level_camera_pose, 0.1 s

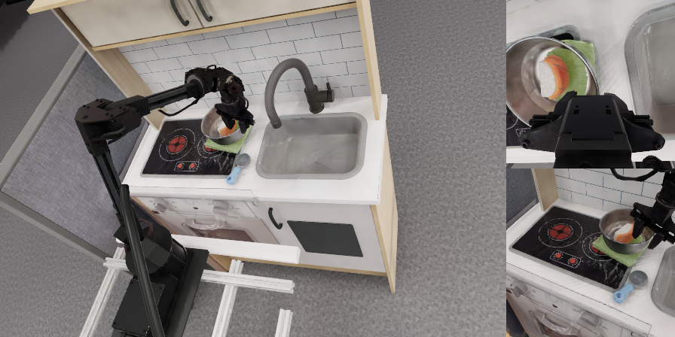R -273 636 621, -19 98 6, 86 19 -47, 29. Camera 764, -28 76 58, 94 34 0
R432659405481598506586519453029

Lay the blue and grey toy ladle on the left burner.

R431654398489599506586513450035
